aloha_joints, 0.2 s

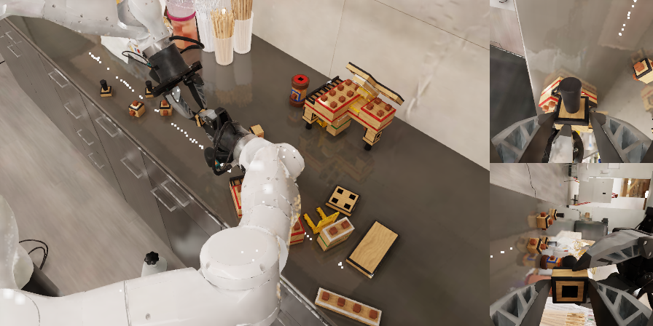R joints -5 -65 -22 -62 -25 -44 -29, 508 108 142, 2 99 -17, -5 17 98, 30. L joints -35 -57 62 -74 88 -3 59, 509 121 151, 5 -65 -76, 98 17 -8, 31. Camera 133 -458 807, 42 46 -78, 74 -67 0
[-0.614, -1.001, 1.090, -1.285, 1.539, -0.050, 1.021, 0.41, -0.083, -1.142, -0.384, -1.090, -0.440, -0.760, -0.510, 0.40]

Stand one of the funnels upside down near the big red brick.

[-0.614, -1.001, 1.090, -1.285, 1.538, -0.050, 1.021, 0.59, -0.084, -1.143, -0.383, -1.084, -0.443, -0.764, -0.514, 0.00]
